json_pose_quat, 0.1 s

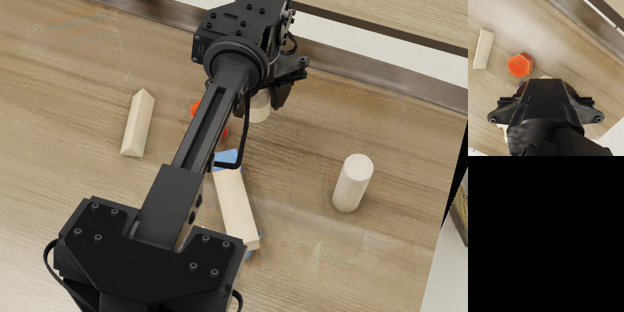R 413 11 90, 1 1 -100, 56 -83 0, 29. Camera 65 -82 750, 39 13 -91, 32 -95 0
{"arm": {"position": [0.413, 0.011, 0.090], "rotation": [0.002, -0.956, -0.293, -0.007], "gripper": 0.029}}

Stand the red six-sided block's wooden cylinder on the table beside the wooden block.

{"arm": {"position": [0.417, -0.019, 0.076], "rotation": [0.004, -0.956, -0.294, -0.005], "gripper": 0.000}}
